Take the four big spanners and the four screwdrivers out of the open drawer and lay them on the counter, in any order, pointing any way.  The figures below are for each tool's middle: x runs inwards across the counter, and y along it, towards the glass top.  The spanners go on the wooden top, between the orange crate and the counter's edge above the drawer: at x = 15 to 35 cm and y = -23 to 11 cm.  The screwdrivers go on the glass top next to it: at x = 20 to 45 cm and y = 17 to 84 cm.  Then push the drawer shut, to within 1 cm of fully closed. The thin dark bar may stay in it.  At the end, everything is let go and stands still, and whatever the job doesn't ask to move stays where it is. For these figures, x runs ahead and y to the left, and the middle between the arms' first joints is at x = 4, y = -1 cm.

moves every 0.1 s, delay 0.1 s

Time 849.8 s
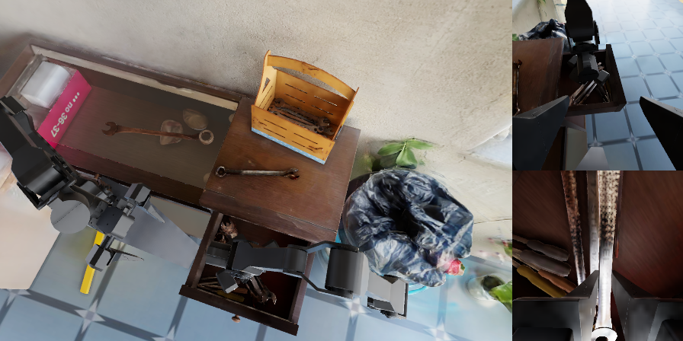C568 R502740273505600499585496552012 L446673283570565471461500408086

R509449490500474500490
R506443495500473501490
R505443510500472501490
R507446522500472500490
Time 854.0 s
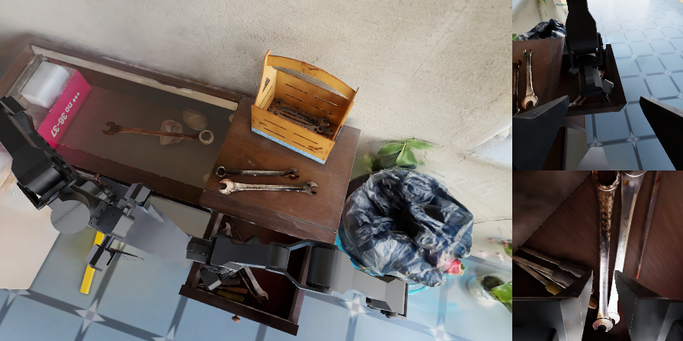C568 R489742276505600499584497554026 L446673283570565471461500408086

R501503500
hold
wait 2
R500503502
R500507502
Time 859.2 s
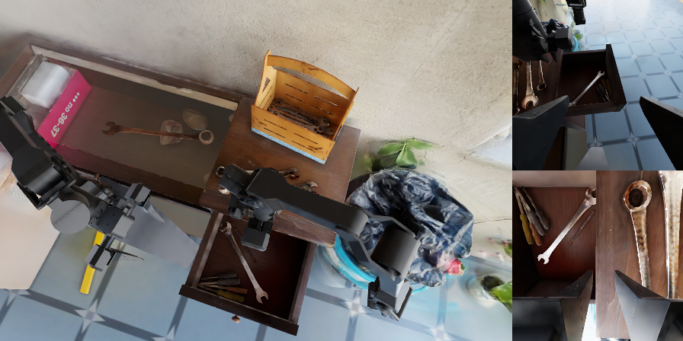C568 R508705301503600499537500593026 L446673283570565471461500408086

R474520452500543500500
R475529453500538500500
R481542462500526500500
R486549472500518500500
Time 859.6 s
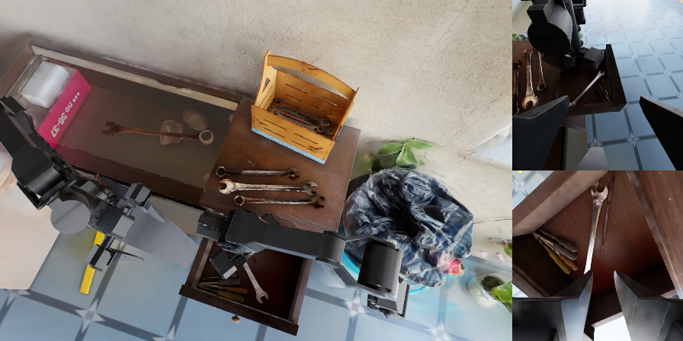C568 R498714282504600499581497559026 L446673283570565471461500408086

R492553485500508500500
R496553491
R499546498
R500541499
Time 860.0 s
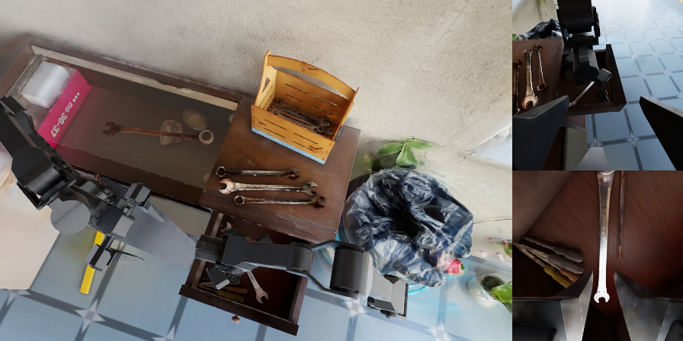C568 R496735276504600499587497549026 L446673283570565471461500408086

R500527500
R500516500
R499506500
R501502500
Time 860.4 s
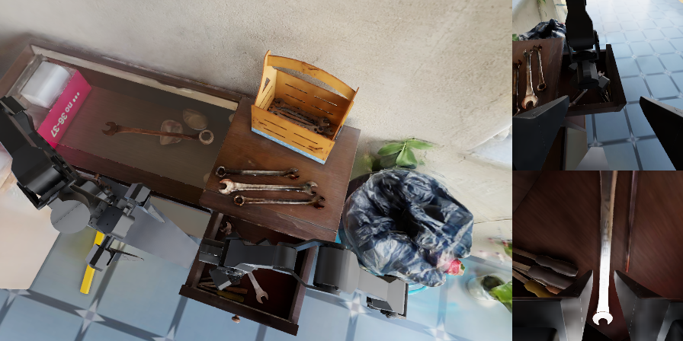C568 R496745275504600499587497549026 L446673283570565471461500408086

hold
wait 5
R501503500
R501507501500501500500
R502511500
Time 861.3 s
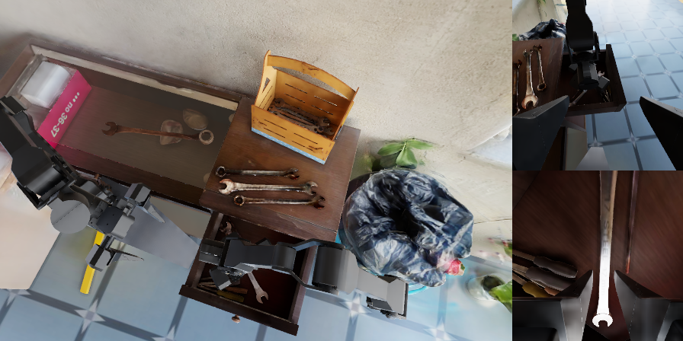C568 R496746276504600500587497549026 L446673283570565471461500408086

R501513500499501500500
R502509499
R501504500
R500501500500501500475
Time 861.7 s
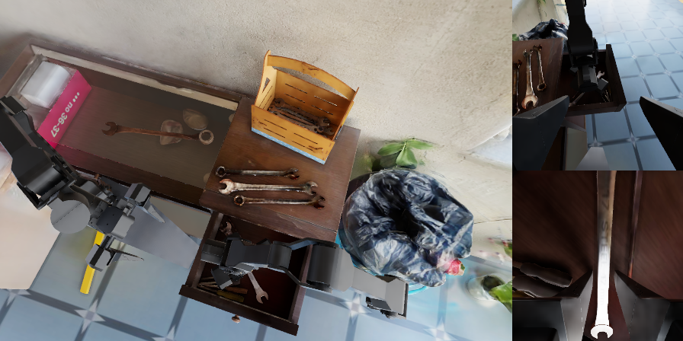C568 R497749276504600500587497548026 L446673283570565471461500408086

R500501499500500500475
R500500499500500500488
R500500500499500500490
R500501500500500500490
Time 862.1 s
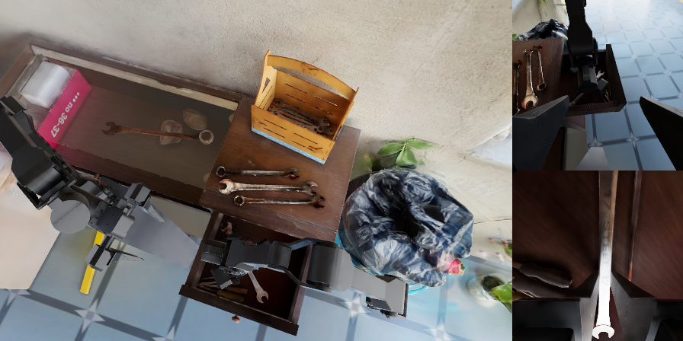C568 R497750276504600499588497548011 L446673283570565471461500408086

R500500500500500500490
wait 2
R500497500
R501494500
R503484498500499500490
R504475497500498500490
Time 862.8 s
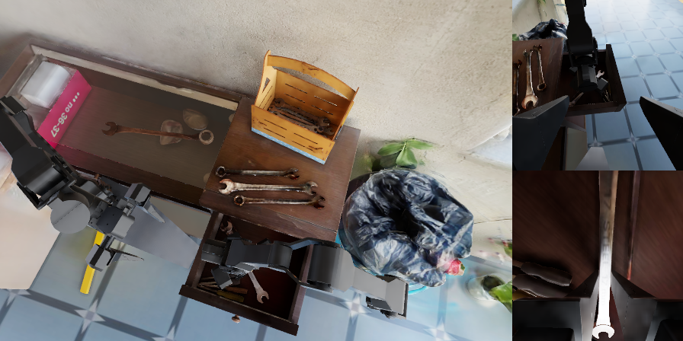C568 R497748276504600499588497548011 L446673283570565471461500408086

R510468493500492500490
R513463491501487500490
R515458490500481500490
R514454491500477500490
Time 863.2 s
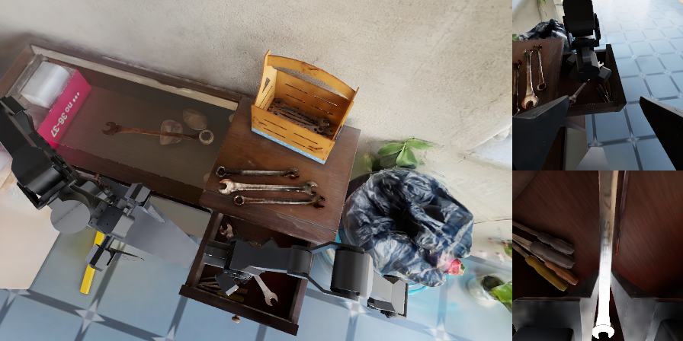C568 R501735273505600499581497559011 L446673283570565471461500408086

R509447498500475501490
R507443504500475501490
R512449519500475501490
R520457530500474500490
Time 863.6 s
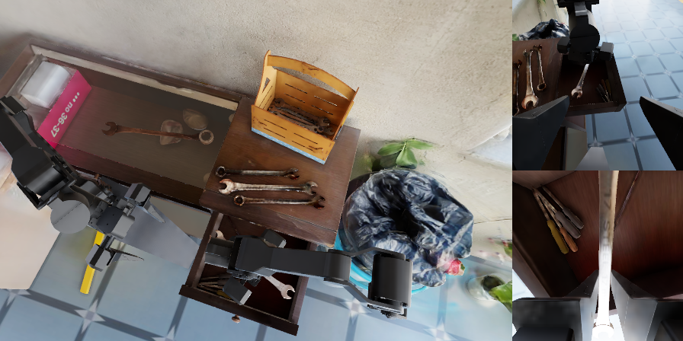C568 R505715273504600500556498583011 L446673283570565471461500408086

R531474541500475500490
R539486545500475501490
R545497547500477501490
R546501546501478500490
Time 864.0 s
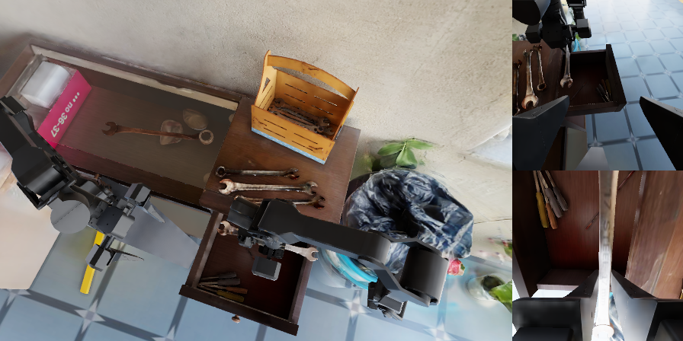C568 R516705287503600499529500596011 L446673283570565471461500408086

R537508542501483500490
R527512539500487501490
R513516526500493501490
R505518517
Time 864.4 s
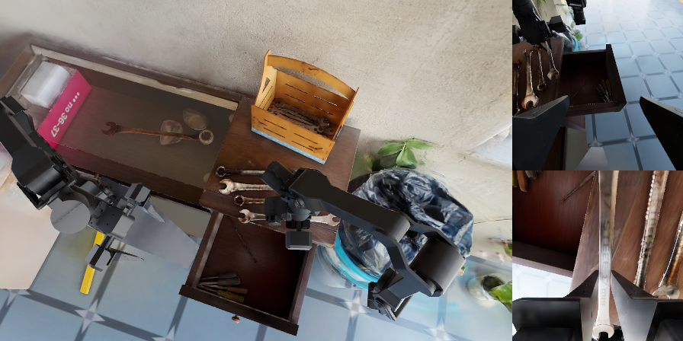C568 R531709305502600499503501600011 L446673283570565471461500408086

R500513506
R500507503
R499502501
hold
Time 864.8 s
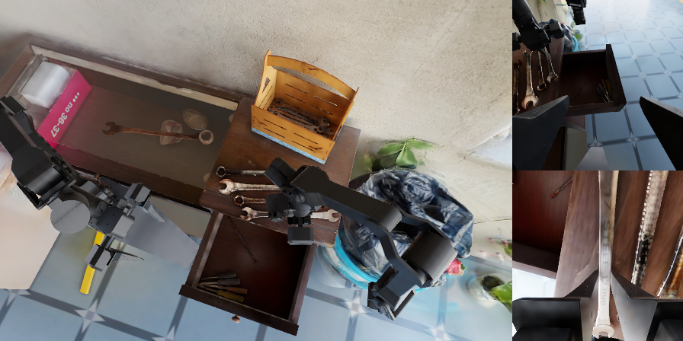C568 R532714308502600499502501600011 L446673283570565471461500408086

hold
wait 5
R500500500500500500516 L507503497498495504495
R500499500500500500516 L514507495497489509495
R502494499500500500515 L530518489493477520478
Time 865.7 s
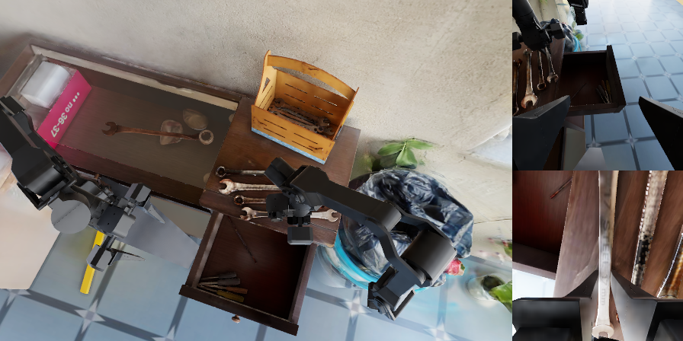C568 R532714308502600499502501600021 L448673283569567472465497406081

R505488499 L543526484489467528483
R520477499 L551530481487460532472
R536470497 L551531479487460533489
R549467495 L550531480487459534470
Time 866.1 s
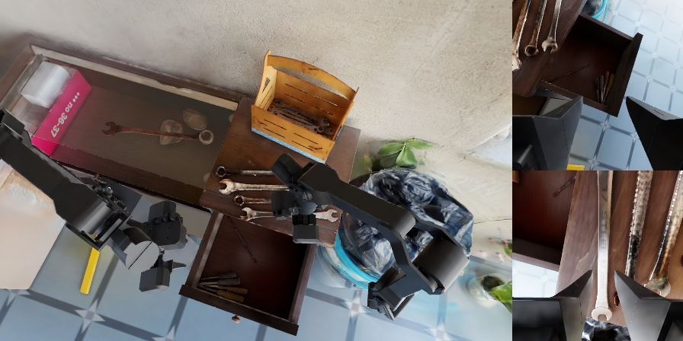C568 R537707308501600500502500600026 L464684276547588491516481403043

R554469494 L548531480487459535490
R543477496 L547532479487460534474
R529485497 L546533480488461534493
R513494498 L541540480490467528487
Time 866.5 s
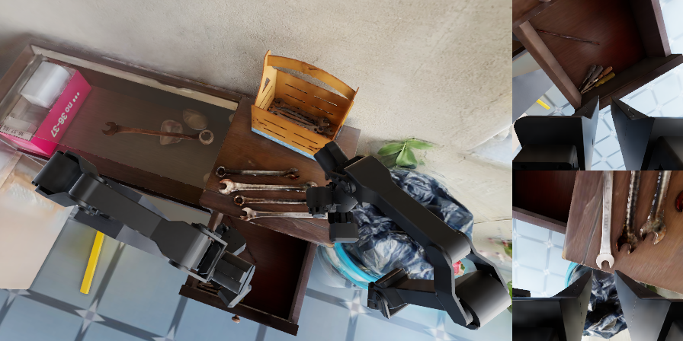C568 R555695306501600500502500600026 L484696266506599491573489433007

R504498499 L536547481491472524500
L528555481493479518500
L524557482494483514500
L513556485497490509500
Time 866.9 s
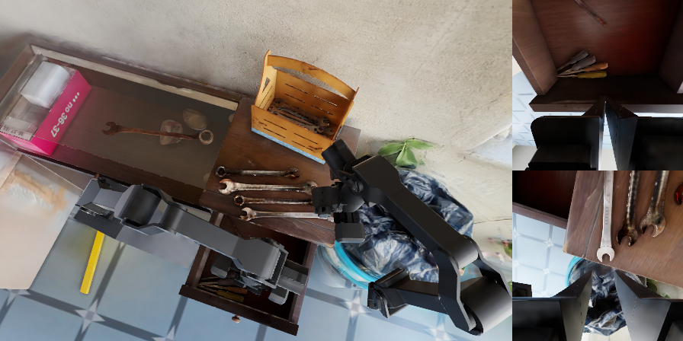C568 R557694306501600500501500600026 L497715259481596478593511465000

L508554486499495504500
L503546488
L500541490
L499527494
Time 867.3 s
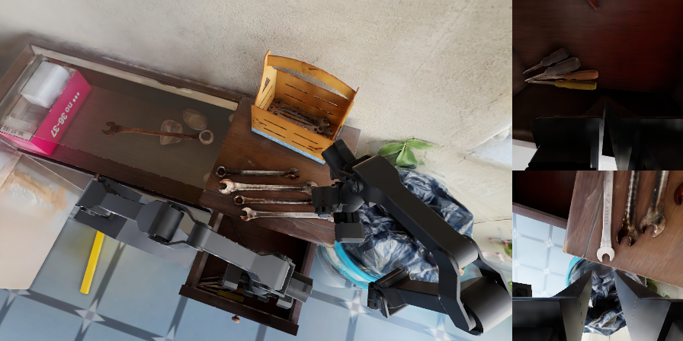C568 R557694306501600500501500600026 L500734254477594475594515471000

L498517496
L500506498
L500503500
hold
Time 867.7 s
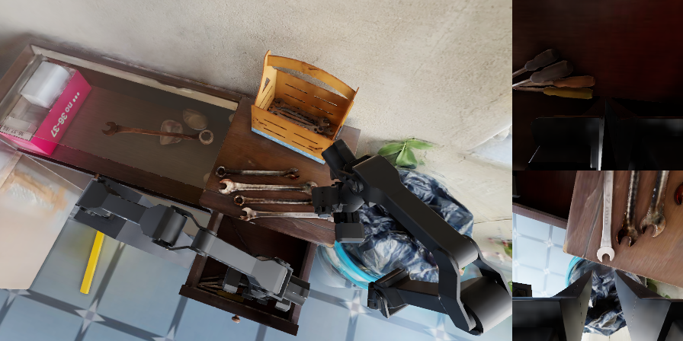C568 R557694306501600499501500600026 L500742252477594475594515471000

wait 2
L497505497499500501500
L495510494499500502500
L494516493499499503500
L492518491499499504500
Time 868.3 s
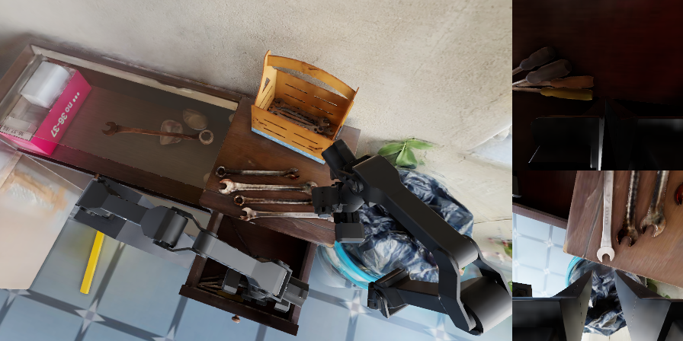C568 R557694306501600499501501600026 L498744251475593474594517471000

L490514494498499505500
L488508498498500505500
L490503503501500503500
L494501505503501500500
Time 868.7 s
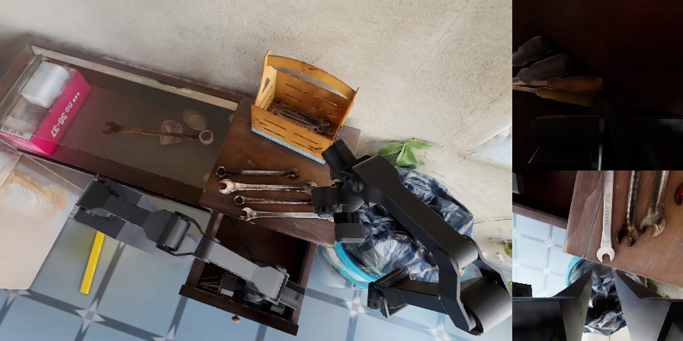C568 R557694306501600499501501600026 L494749249470591472593522472000

L498501510511502497500
L500501515518503495500
L502500519522504494500
L501501522521504495500
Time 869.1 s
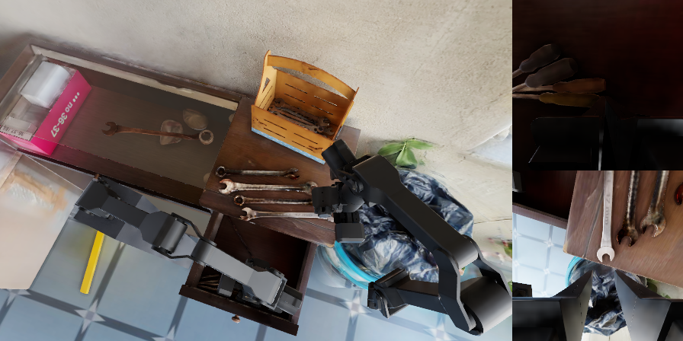C568 R557694306501600499502501600026 L495749252475596485594520472000

L500502523514502497500
L498502523507501499500
L496502522
L495501522
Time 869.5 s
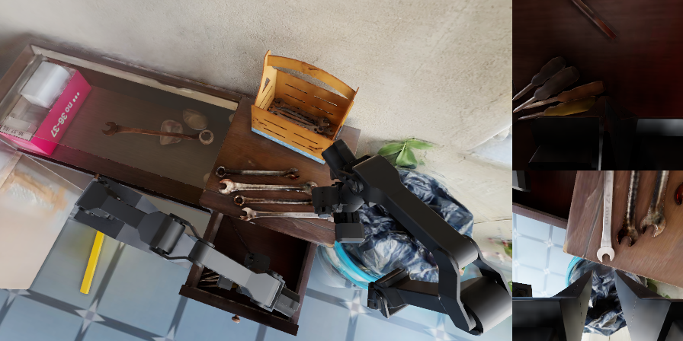C568 R557694306501600499502501600026 L496749262481598506594520473000

L493501521
L492501521
L493501517
L494501514
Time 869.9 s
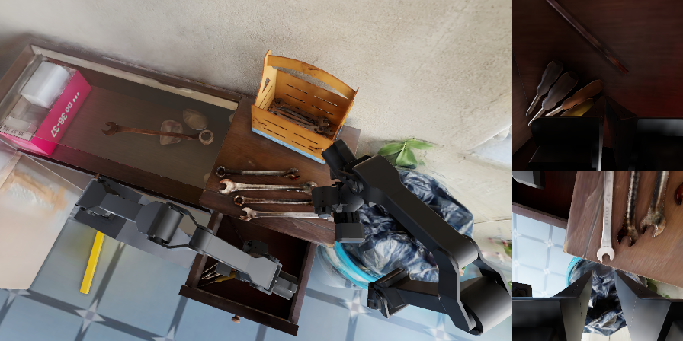C568 R557694306501600499502501600026 L494749271481598506594520473000

L501495506498502501500
L506490500497504501500
L500486496489517501514
L491486495482529501514
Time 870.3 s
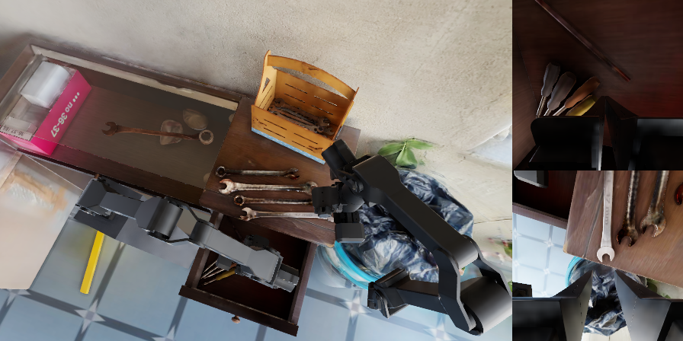C568 R557694306501600499502501600026 L494746273479598503592521466001

L484494493475540502521
L483501492472544502505
L484505494475540501500
L488505495479533501500
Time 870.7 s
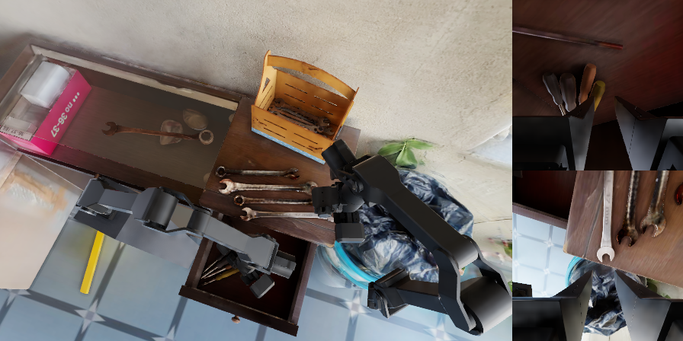C568 R557694306501600499502501600026 L489743271473595484566506425023

L493503497489517501500
L498500499497505500500
hold
hold
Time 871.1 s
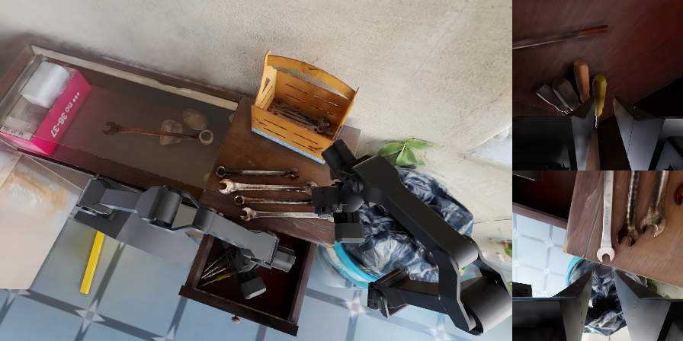C568 R557694306501600499502501600026 L485744270466591475543491410021

hold
hold
L497502501497502499500
L495504502495504498500
L496504501496503499500
